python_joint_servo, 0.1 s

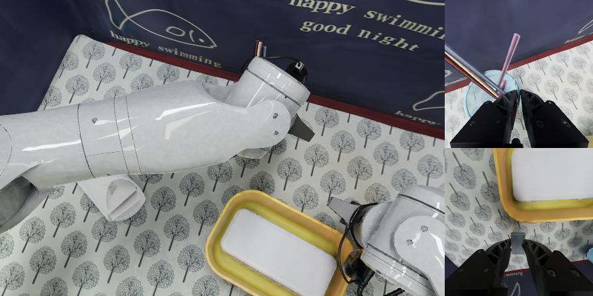R joints 7 -31 -22 -115 -20 -14 69, 405 -223 95, 20 -7 -98, 30 95 -1, 24. L joints 6 -76 3 -74 -133 41 59, 553 -34 114, 41 -11 -90, -35 -93 -5, 3. Camera 268 -16 757, 29 9 -95, 27 -96 -1
right.servo_j([0.116, -0.535, -0.376, -2.009, -0.357, -0.247, 1.210])
right.gripper.move(0.024)
left.servo_j([0.103, -1.322, 0.060, -1.296, -2.319, 0.712, 1.026])
left.gripper.move(0.003)

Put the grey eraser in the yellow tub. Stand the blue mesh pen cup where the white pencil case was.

right.servo_j([0.096, -0.623, -0.362, -2.146, -0.328, -0.050, 1.266])
right.gripper.move(0.012)
left.servo_j([0.103, -1.501, 0.064, -1.136, -2.280, 0.762, 0.964])
left.gripper.move(0.000)
